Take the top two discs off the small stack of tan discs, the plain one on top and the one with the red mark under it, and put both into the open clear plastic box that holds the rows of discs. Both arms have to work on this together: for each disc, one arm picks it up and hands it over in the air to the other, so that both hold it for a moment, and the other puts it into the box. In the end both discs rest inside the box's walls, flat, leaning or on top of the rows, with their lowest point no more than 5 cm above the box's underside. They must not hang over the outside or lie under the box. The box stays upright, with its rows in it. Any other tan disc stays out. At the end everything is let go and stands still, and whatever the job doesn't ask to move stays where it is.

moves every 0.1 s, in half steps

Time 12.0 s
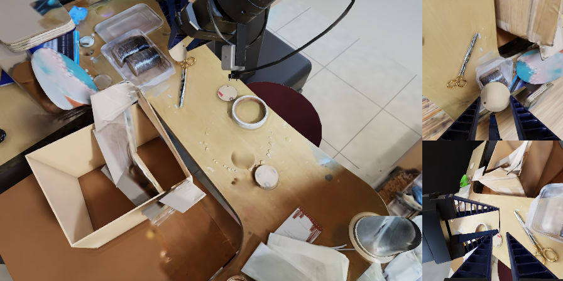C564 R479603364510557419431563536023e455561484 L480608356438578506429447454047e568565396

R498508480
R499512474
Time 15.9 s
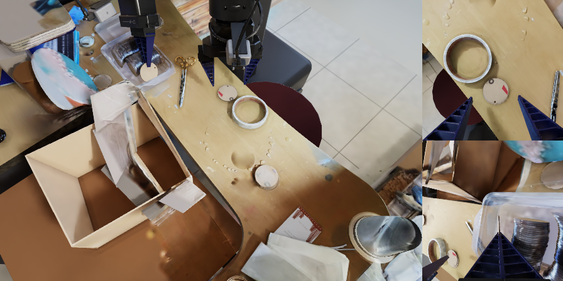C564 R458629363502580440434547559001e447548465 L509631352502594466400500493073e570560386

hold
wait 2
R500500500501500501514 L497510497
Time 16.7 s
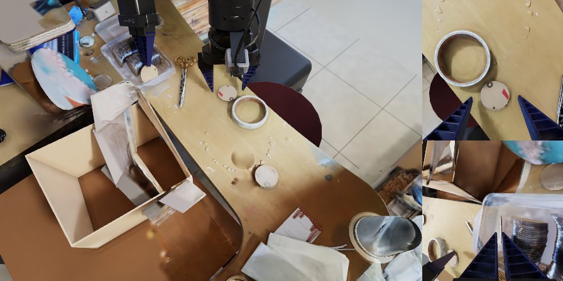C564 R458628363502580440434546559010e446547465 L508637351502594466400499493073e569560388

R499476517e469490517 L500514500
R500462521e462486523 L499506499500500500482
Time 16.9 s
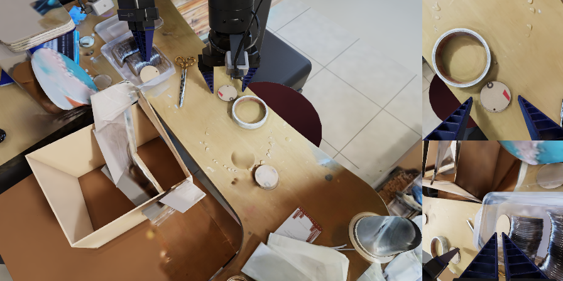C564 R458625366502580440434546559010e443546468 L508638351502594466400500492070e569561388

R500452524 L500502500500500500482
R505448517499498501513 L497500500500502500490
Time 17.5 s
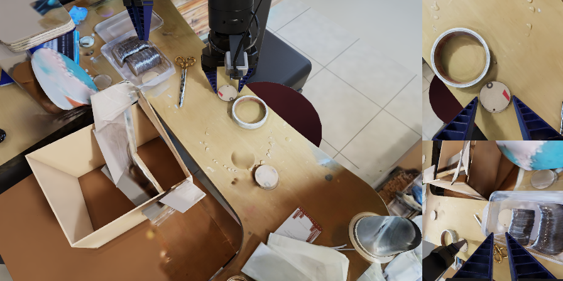C564 R458614370502580440434546559021e437544472 L508638351502594466400500493056e568561388

R500492500
hold
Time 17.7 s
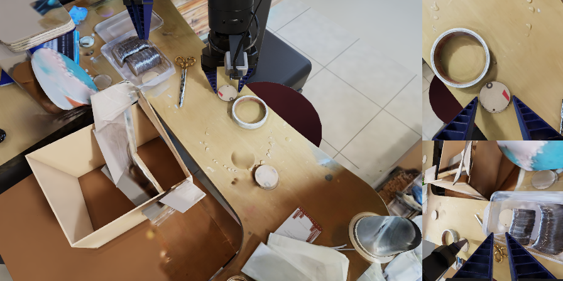C564 R458614370502580440434546559021e436544472 L508638351502594466400500493056e568561388

hold
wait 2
L501500499500500500487
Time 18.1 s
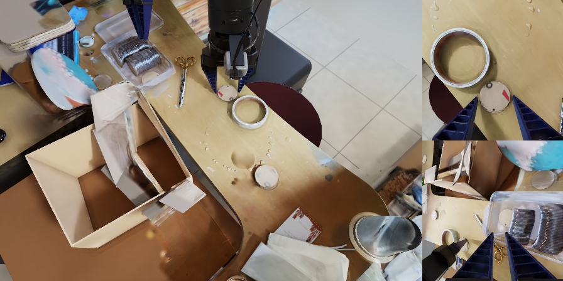C564 R458614370502580440434546559021e436544472 L508638351502594466400500493054e568561388

L501500499500500500487
L501500499500498500492
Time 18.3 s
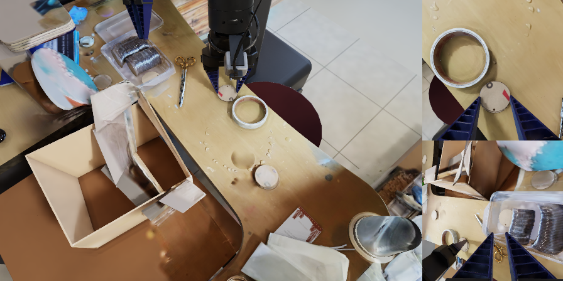C564 R458613370502580440434546559021e436544472 L508638351502594466400500493047e568561388

hold
hold
hold
L500500500500500500506
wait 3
L500492503
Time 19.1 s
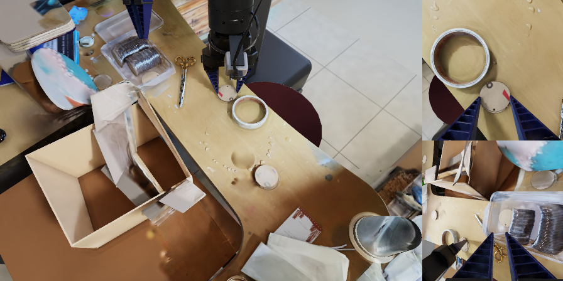C564 R458613370502580440434546559021e436544472 L508638351502594466400500493047e568561388

L498482507
L494480511
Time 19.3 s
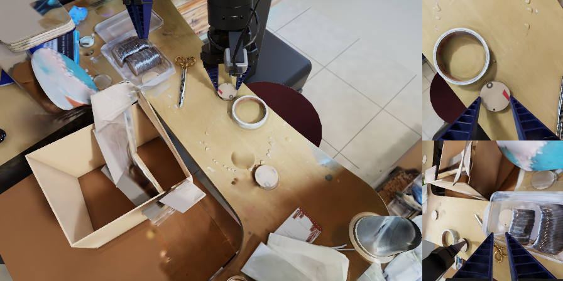C564 R458613370502580440434546559021e436544472 L508636352502594466400500493047e568561388

L495484512
L497492508
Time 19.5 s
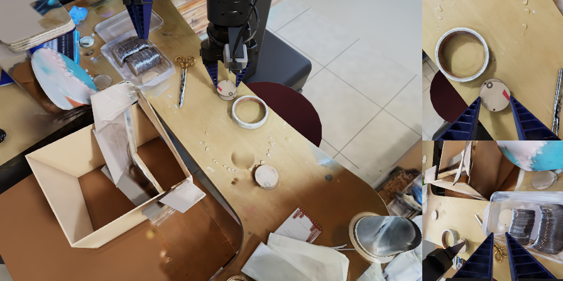C564 R458613370502580440434546559021e436544472 L507635353502594466400500493047e568561388

L498498504
L500500503
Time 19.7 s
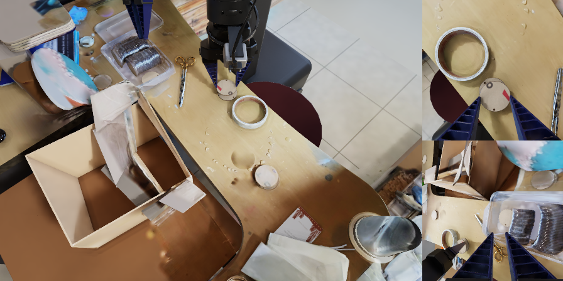C564 R458613370502580440434546559021e436544472 L507635353502594466400500493047e569561388

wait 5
R509494498494498500500 L497482503507496510500
R517486495492498500500 L491462502515492519500
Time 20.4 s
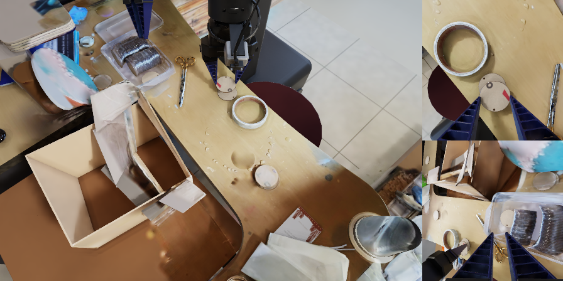C564 R459612369502579438433547558021e436544473 L507633355498595470400496491047e571560388

R527482494487496498500 L486446494517490528500
R533480492487496498500 L479440495521488532500
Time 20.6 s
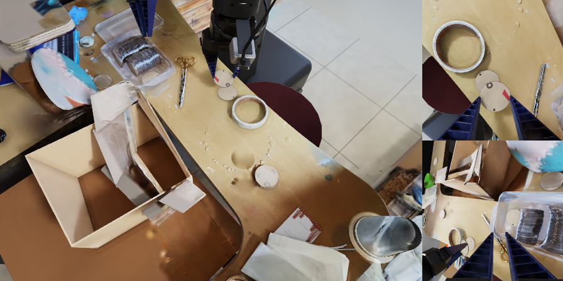C564 R461610369503576435433550555021e436545474 L505627355489597477402486487047e574559387

R534482493487496498500 L476440494521488532500
R539480492485496498500 L469440493519488534500
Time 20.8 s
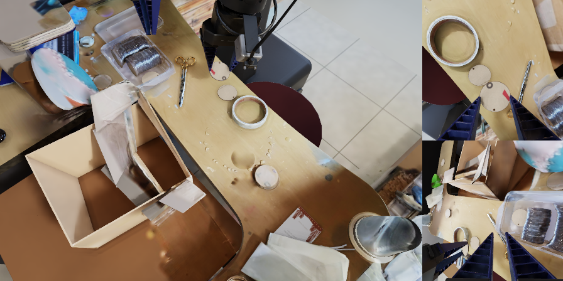C564 R464608368504573431432553551021e437546476 L502621355479597485405476481047e577558387

R541482492485496498500 L463446495519488534500
R541484492485494498500 L459452496520488531500
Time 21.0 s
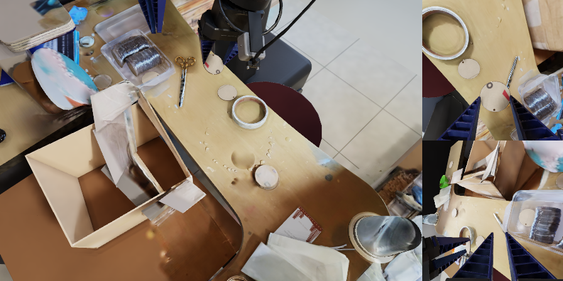C564 R468606367505568427432556547021e438548477 L498616356468594491409467475047e578557388

R544486492485494498500 L450460499521488532500
R543488494487496498500 L445466498521486532500
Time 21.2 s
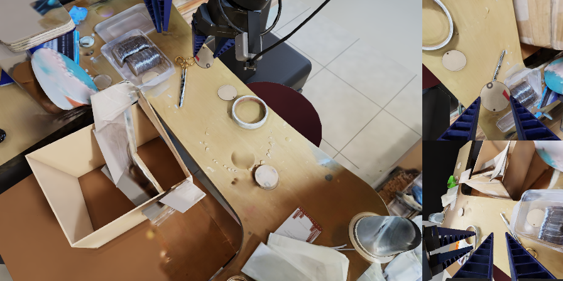C564 R472605366507565424431558543021e439550479 L493612356458591497414459469047e578558389

R543490494487496498500 L444474497521486532500
R539492492487496498500 L441480500521488532500
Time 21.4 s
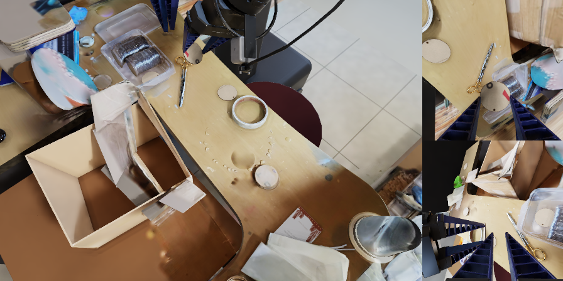C564 R475603365508561421431560540021e441552480 L487610357448585502421452461047e576559390

R531498496490496498500 L452486497517490525500
R526498496493496498500 L462492497513492518500
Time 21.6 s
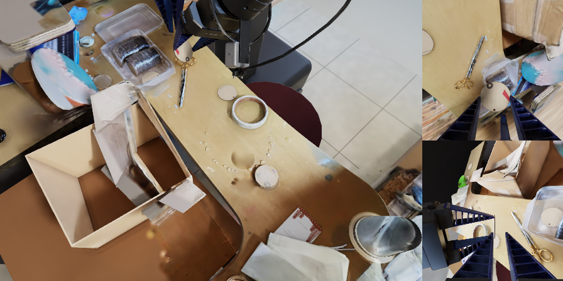C564 R478603364509558419431562537021e443553480 L482609357441581505426449456047e575561391

R516500499 L479494495507496510500
R508500500 L493496495
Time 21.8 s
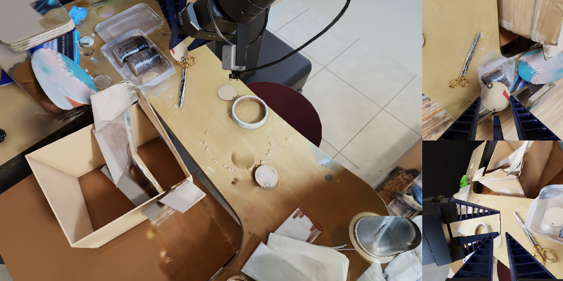C564 R479603364510558419431563536021e443553480 L481609357439579506428448454047e574561392

L499498496
L499498496
L499498496
L499498496
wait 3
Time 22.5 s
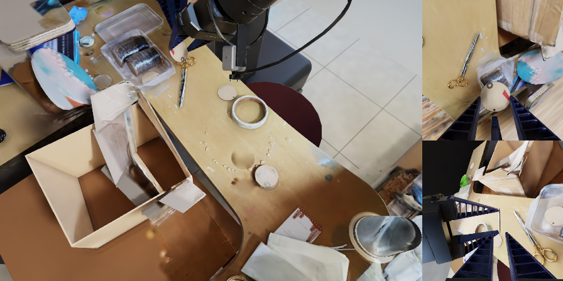C564 R479603364510558419431563536021e443554480 L481609357438579506428447454047e574561392

R501506489
R501514480
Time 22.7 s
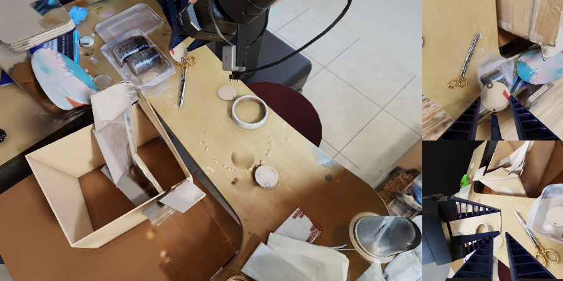C564 R480603363510557419431563535021e444554479 L481608357438579506428447454047e574561392

R498518477
R497518479
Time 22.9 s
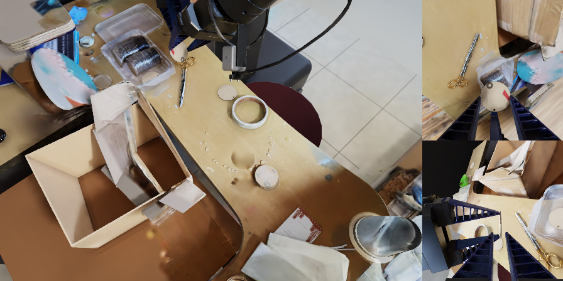C564 R480605361510557419431563535021e445554478 L481608357438579506428447454047e574561392

R498514483500500500491
R498510489500502500491
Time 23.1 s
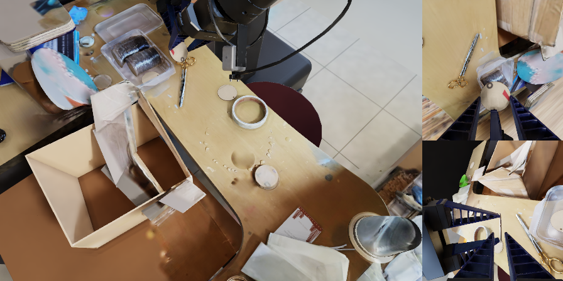C564 R480606359510557419431563535016e446554476 L480608357438579506428447454047e574561392

R497504494501502501482
R499500499500500500486e493492493
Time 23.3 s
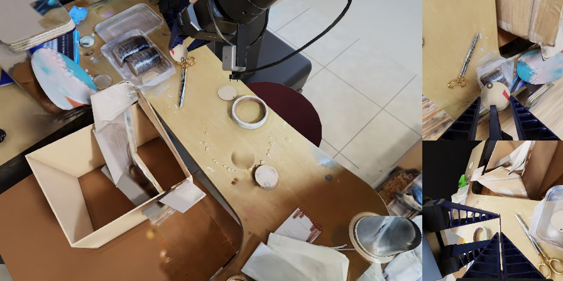C564 R480607359510558419431563536003e446553476 L480608356438578506429447454047e574561392

Re492492497
hold
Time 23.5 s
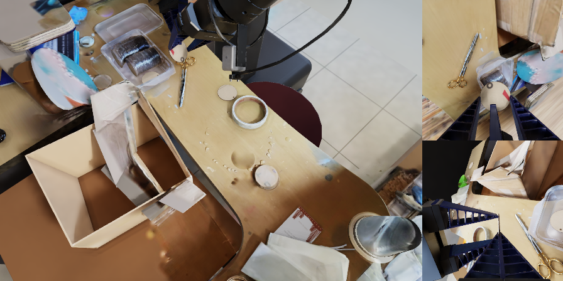C564 R480607359510557419431563536001e445553475 L480608356438578506429447454047e574561391

hold
hold
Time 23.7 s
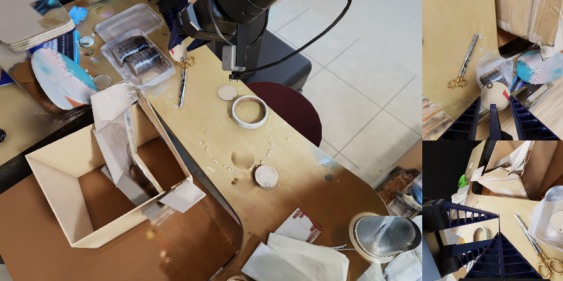C564 R479607359510557419431563536001e445553475 L480608356438578506429447454047e574561391

hold
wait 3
L500500500500500500514
